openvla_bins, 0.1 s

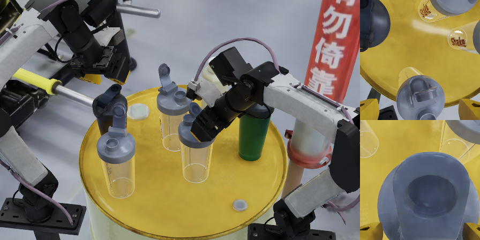R 59 13 1216, -48 41 77, 55 -55 63, 59. L -164 -94 1165, 33 53 78, 90 7 -43, 59. Camera 1043, 0 -73 -69

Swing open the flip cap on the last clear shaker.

126 127 129 120 136 120 163 128 128 128 128 128 128 162
